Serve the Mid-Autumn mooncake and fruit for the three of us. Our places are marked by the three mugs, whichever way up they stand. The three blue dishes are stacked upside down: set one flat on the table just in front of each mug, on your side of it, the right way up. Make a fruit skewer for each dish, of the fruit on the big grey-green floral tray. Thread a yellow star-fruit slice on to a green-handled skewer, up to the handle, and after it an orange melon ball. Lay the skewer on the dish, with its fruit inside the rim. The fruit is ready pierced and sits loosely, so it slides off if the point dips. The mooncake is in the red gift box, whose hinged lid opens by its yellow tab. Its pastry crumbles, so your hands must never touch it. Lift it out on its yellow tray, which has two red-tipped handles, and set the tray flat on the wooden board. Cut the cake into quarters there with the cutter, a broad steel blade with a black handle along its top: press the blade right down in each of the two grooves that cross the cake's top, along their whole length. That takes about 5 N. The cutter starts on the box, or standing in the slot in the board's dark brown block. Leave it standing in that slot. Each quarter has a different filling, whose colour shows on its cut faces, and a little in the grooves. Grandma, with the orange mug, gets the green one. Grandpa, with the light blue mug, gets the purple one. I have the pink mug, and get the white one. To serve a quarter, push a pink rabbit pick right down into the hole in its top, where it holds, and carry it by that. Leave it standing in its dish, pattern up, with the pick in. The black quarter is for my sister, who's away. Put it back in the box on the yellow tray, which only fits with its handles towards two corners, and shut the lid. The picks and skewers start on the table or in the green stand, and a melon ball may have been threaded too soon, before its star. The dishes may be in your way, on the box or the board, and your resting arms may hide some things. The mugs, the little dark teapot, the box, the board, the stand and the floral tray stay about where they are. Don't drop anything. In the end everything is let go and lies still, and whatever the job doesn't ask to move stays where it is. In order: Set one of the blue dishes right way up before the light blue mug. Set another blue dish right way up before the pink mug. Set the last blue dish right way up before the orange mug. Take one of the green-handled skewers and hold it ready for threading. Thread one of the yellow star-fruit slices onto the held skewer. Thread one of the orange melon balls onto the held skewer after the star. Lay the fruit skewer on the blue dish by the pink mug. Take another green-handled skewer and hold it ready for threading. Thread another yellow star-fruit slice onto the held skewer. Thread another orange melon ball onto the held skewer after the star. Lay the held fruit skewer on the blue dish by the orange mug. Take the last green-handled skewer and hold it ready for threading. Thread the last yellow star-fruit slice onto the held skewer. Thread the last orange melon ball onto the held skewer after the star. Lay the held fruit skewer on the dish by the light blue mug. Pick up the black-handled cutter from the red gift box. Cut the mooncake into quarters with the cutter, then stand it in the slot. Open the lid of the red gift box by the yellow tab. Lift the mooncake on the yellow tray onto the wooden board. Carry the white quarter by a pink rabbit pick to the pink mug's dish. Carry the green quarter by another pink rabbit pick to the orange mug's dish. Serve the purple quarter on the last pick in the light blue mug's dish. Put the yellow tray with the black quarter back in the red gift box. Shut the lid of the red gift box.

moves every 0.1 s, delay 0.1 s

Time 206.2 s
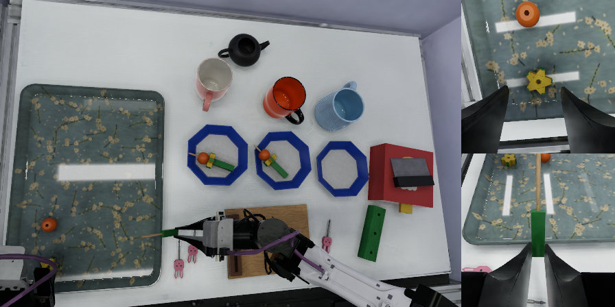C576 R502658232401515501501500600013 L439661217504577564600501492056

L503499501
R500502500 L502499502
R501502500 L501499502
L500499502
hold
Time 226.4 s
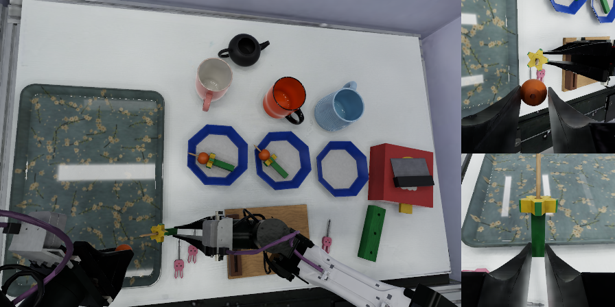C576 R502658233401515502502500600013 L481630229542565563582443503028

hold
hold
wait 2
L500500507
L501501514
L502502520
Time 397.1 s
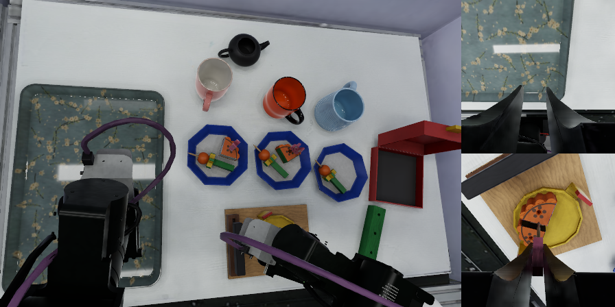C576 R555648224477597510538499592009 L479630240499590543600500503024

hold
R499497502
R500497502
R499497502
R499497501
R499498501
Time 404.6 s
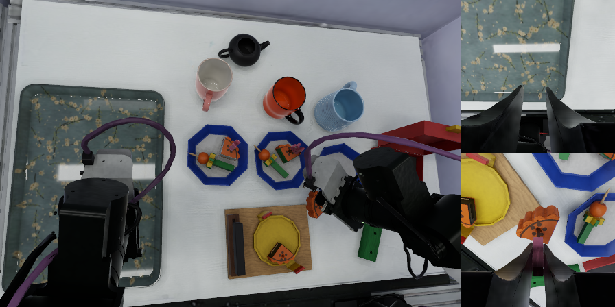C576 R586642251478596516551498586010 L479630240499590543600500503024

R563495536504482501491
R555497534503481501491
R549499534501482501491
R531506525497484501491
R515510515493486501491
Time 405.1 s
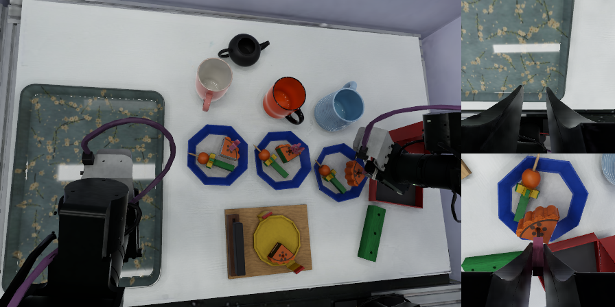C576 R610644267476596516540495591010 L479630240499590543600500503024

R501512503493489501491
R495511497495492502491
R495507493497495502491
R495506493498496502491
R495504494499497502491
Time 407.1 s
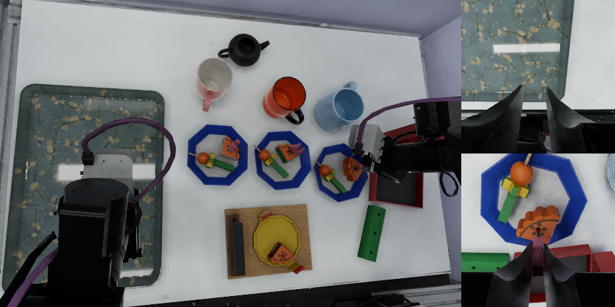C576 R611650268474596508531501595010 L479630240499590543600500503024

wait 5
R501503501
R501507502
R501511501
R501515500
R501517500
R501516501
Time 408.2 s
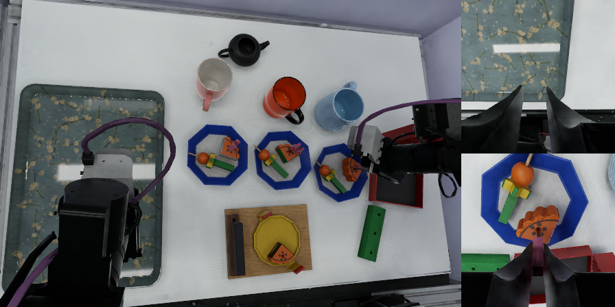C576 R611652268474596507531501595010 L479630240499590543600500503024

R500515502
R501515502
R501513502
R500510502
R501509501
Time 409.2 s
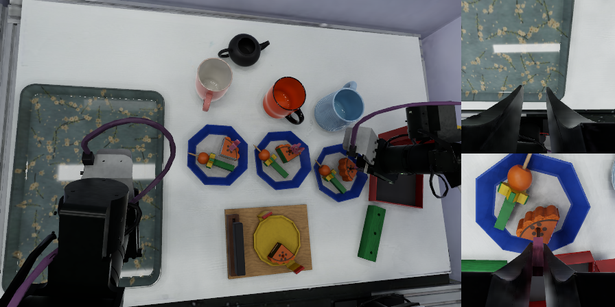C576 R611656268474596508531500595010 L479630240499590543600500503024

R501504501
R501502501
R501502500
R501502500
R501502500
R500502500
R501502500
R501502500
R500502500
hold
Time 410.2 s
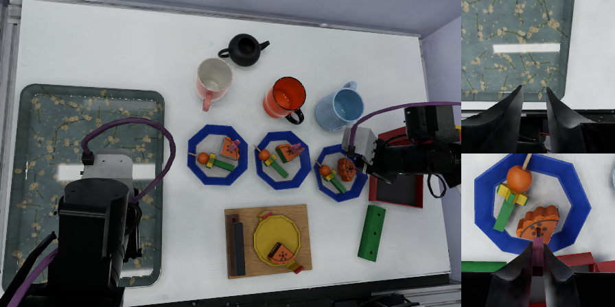C576 R611656268474596508531501595010 L479630240499590543600500503024

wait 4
R501501500
R500504500
R500504500
R500504500
R500504499
R501504499
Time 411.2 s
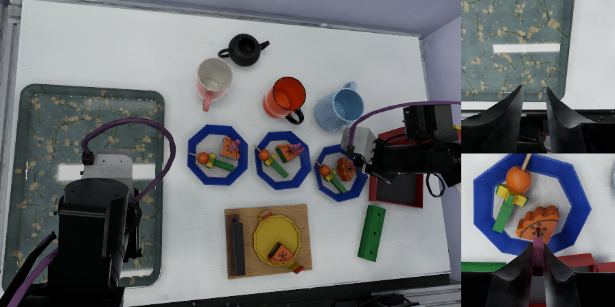C576 R611657269474596508531500595010 L479630240499590543600500503024

R501503499
hold
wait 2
R500501500500500500525
R500500500500500500525
R500500500500500500522
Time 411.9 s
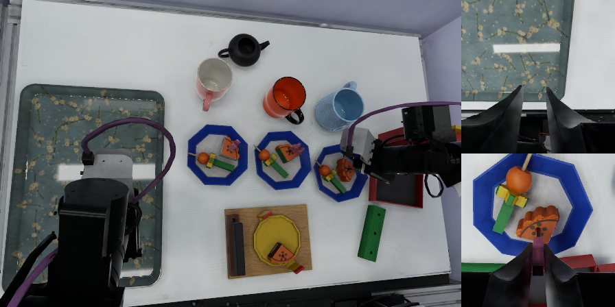C576 R611658268474596508531501595032 L479630240499590543600500503024

hold
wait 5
R500490499
R500480499
R500465500500499499500
R500452501501499498500
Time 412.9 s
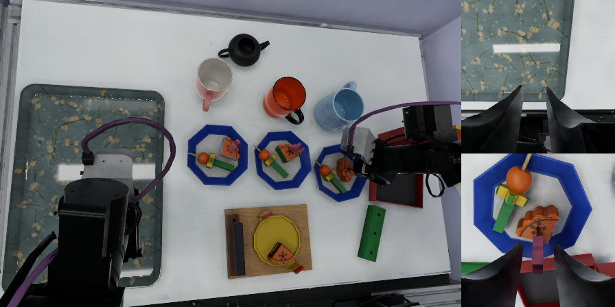C576 R611654269474596508531500595033 L479630240499590543600500503024

R499453498507490491500
R498460494512482483500
R484478469510475483500
R473485450508471486500
R466493434504472493500
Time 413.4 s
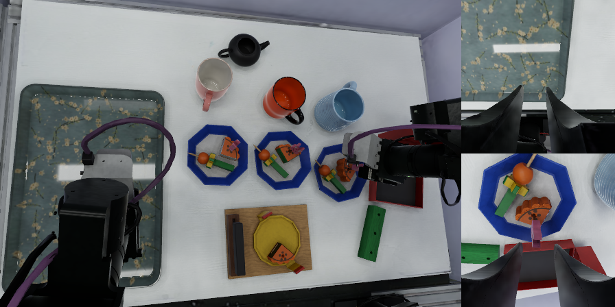C576 R605645263483598510510491599033 L479630240499590543600500503024

R462499433502473498500
R459506434500476502500
R457509434498477503500
R454510433497477505500
R452509431495478507500
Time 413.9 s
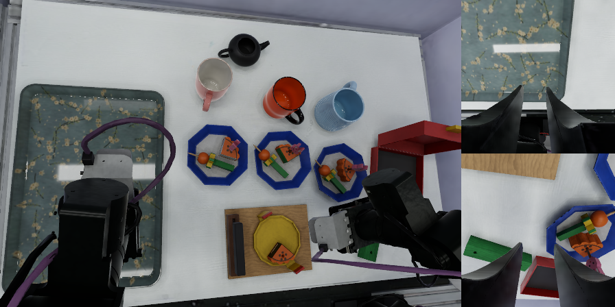C576 R590649234484599500473496596033 L479630240499590543600500503024

R453509433495481507500
R456508436494484508500
R464506449495489507500
R471503460496492507500
R482499478497498506500
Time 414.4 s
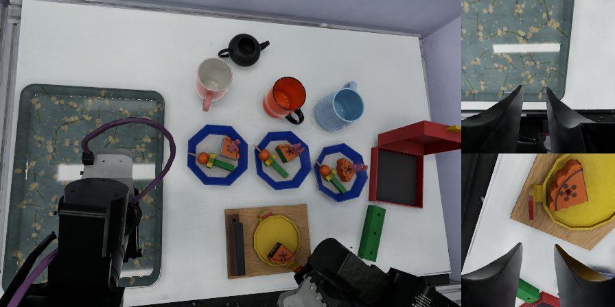C576 R575654211483598488449501586033 L479630240499590543600500503024

R489496488499500505500
R495495495499502504500
R497495496500502504500
R498495497500502503500
R498495497499502503500
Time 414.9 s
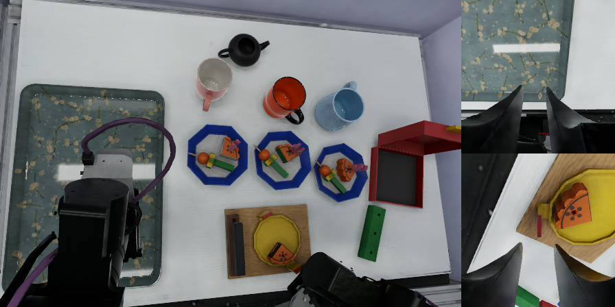C576 R573655209481597487448501585033 L479630240499590543600500503024

R498495497500501503500
R498497498
R499498499
hold
hold
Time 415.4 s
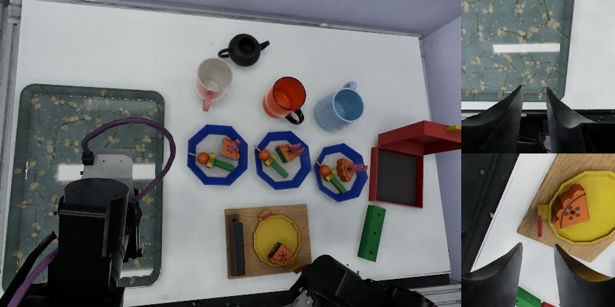C576 R573653208478597487449500586033 L479630240499590543600500503024

hold
R499507500500499500484
R497513501500499500484
R497518502500499500488
R496519503
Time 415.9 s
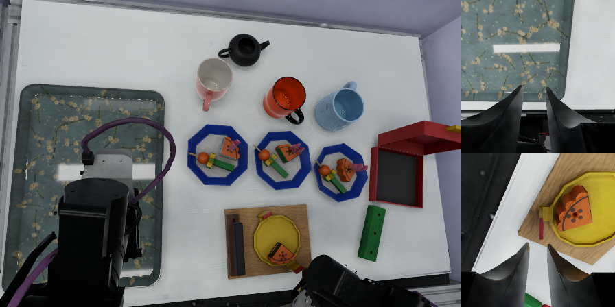C576 R573656208478597487449500586018 L479630240499590543600500503024

R496519503
R496519503
R496519503
R497519503
R497514502
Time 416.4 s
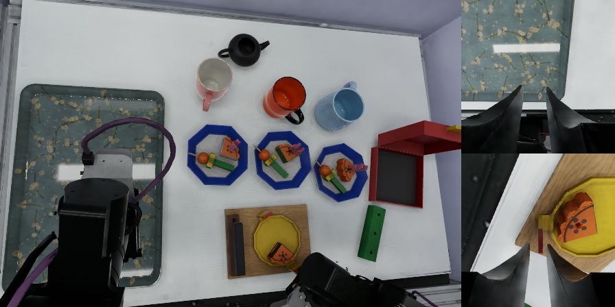C576 R572662208478597487449499586018 L479630240499590543600500503024

R498510502
R497505502
R498505502
R500505501
R500505501
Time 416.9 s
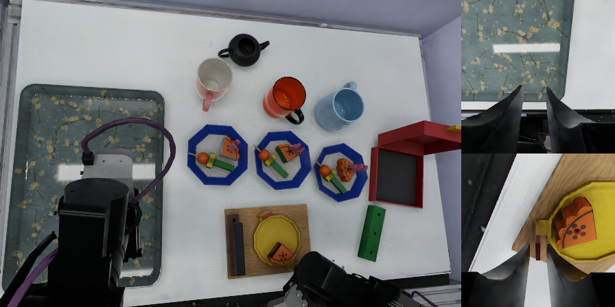C576 R572663208477597488449499586018 L479630240499590543600500503024

R500504500
R500502500
hold
hold
hold
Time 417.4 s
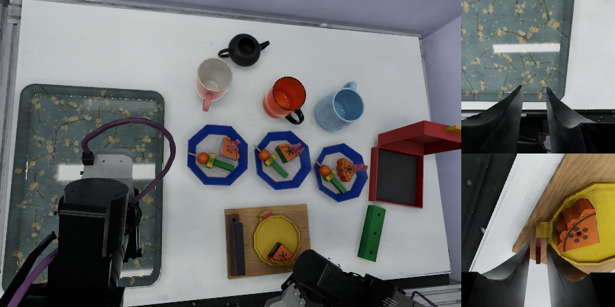C576 R572664208478597487449500586018 L479630240499590543600500503024

R500500501500500500482
R500500501500500500482
R500500501500500500491
hold
hold
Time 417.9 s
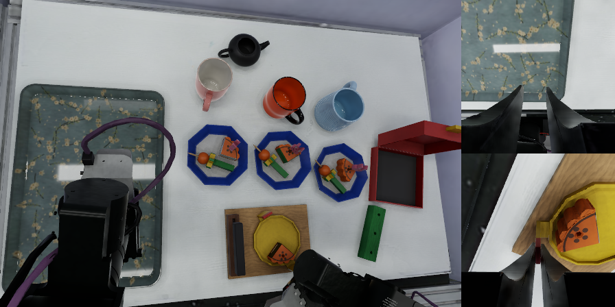C576 R572664208478597487449500586005 L479630240499590543600500503024

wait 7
R500490500
R500481500
R501470500
R502462501500501500496
R517458508500510500496
R533456515500518500496
R549455523501527500496
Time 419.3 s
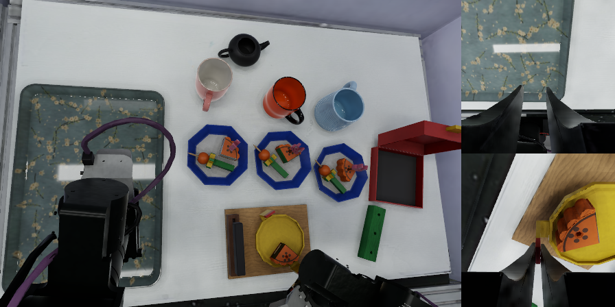C576 R573654211478597487453501588005 L479630240499590543600500503024

R556453526502531500496
R557454525502533500496
R557456525501533499496
R558459524501534498496
R559461524501534498496
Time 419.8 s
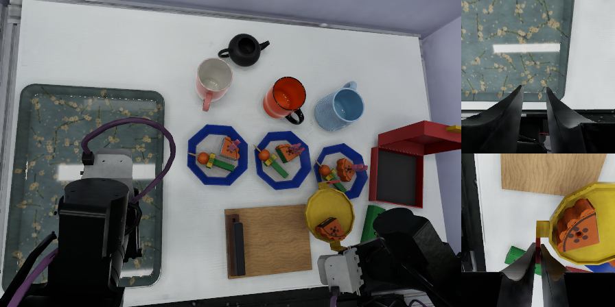C576 R593639225474596499492499600005 L479630240499590543600500503024

R561470525500535498496
R562479527500536498496
R561496528498537498496
R558508530498536498496
R553520531499534499496
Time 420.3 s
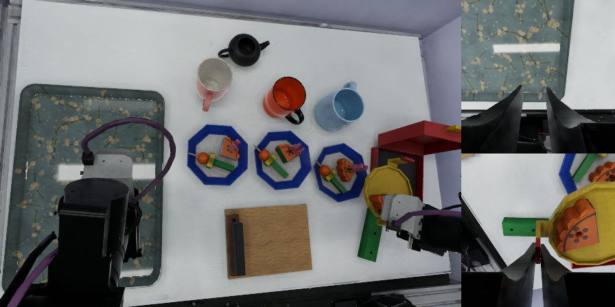C576 R616634237476597508538502593005 L479630240499590543600500503024

R549527535502533498496
R546532536503531498496
R544536535503530498496
R539536532503527498496
R535535528504524497496
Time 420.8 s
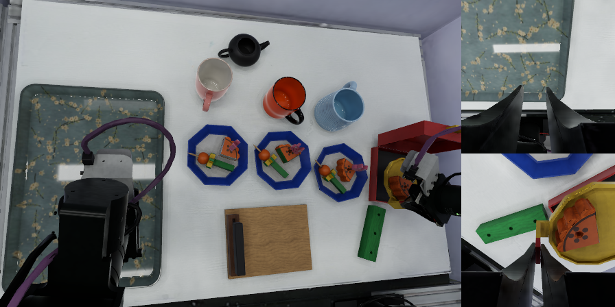C576 R632647249479597513568505573005 L479630240499590543600500503024

R524531520504517496496
R517528514504512496496
R511517509504508496496
R509507507504506497496
R509500506504505496496
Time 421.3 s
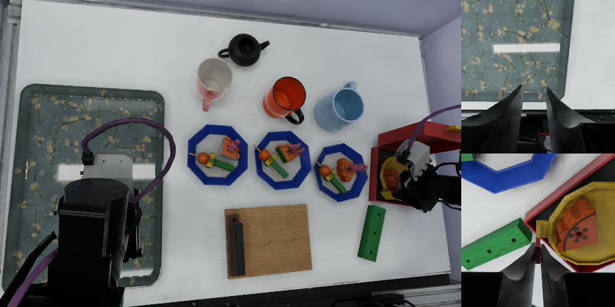C576 R636658253481597517576504565005 L479630240499590543600500503024

R509498504503505497496
R508499501502505497496
R508499500501505497496
R507499499501504497496
R505497500501502498496
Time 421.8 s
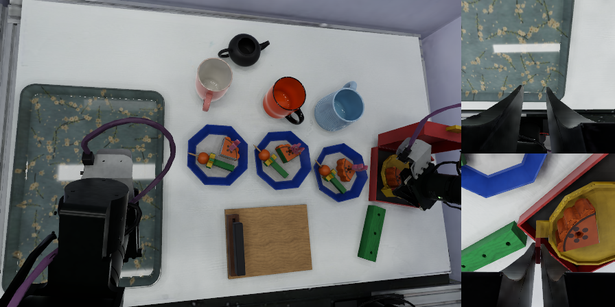C576 R638658254483597519578502563005 L479630240499590543600500503024

R503497500
R501496500
R500496500
R499497500
R499497500
R499497500
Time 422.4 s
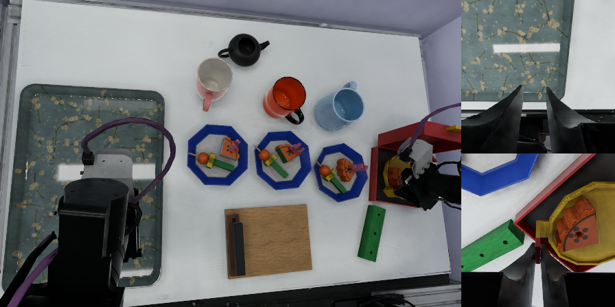C576 R639658254484597519579501562005 L479630240499590543600500503024

R499498500
hold
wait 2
R500506500500501500496
R501511500499502500496
R501516500
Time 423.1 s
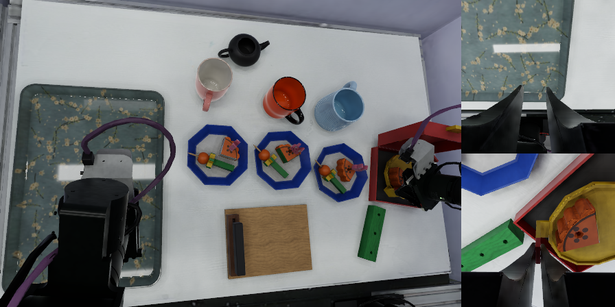C576 R639658254484597520579500562005 L479630240499590543600500503024

R501518502
R502519503
R502519503
R502517503
R502517503
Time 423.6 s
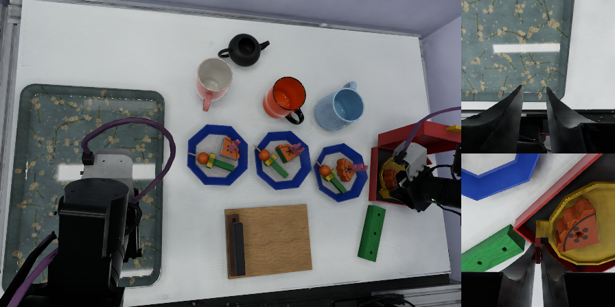C576 R639663253484597521579500561005 L479630240499590543600500503024

R502514503
R502511503
R502510502
R501510501
R501510500498502500496
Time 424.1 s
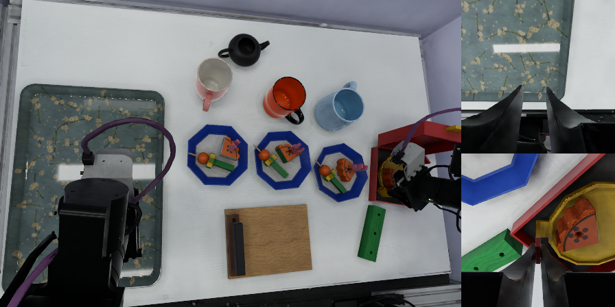C576 R639664254485596522579499561005 L479630240499590543600500503024

R501510500497502500496
R501509499
R501505499
hold
hold
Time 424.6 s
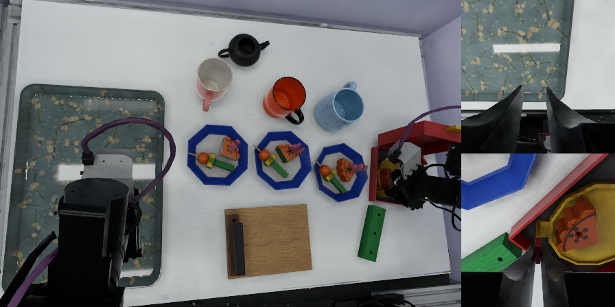C576 R639666254485597520580500560005 L479630240499590543600500503024

hold
R500500500500500500514
R500500500500500500512
R500500500500500500511
hold
hold
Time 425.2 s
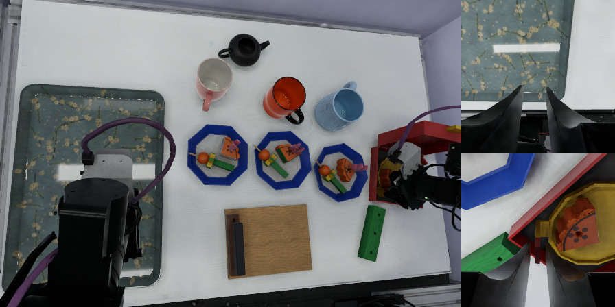C576 R639666254485597520580500560016 L479630240499590543600500503024

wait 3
R499490500
R499480500
R499463502502502503500
R499448504505505505500
R499431509512514513500
R496417513518521520500
R492412527523525520500
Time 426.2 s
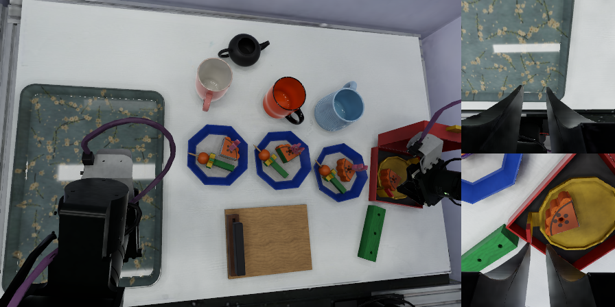C576 R642650258482594530586500550016 L479630240499590543600500503024

R488413541524525518500
R484431558520521508500
R485446570516518499500
R495467577513521497500
R512483577512528497500
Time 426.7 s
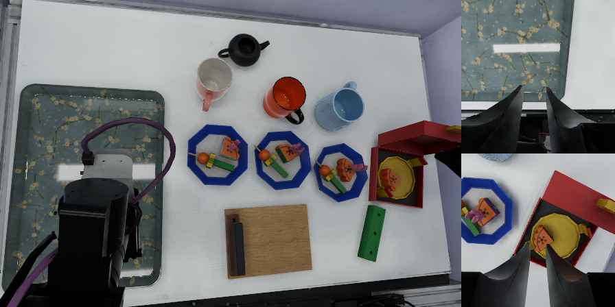C576 R638624280486581557596498527016 L479630240499590543600500503024

R530493567514535501500
R539493562517538503500
R530501545516530503500
R523509533514521501500
R513513514511513500500
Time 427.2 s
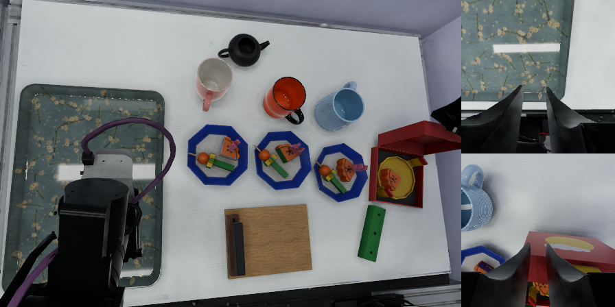C576 R646630299505576565600500492016 L479630240499590543600500503024

R506515500507507499500
R502501488506504499500
R500500500500500500500
R500500500
R500499503
